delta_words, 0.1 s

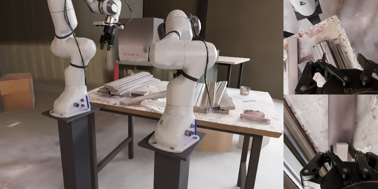R 285 389 1585, -9 99 -8, -64 0 76, 49. L -255 121 1539, -23 95 -19, -64 0 77, 88. Camera 425, 0 27 96, 100 -1 0

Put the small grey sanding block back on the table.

R right 2 up 4 away 2 tipright 1 open 11 L right 0
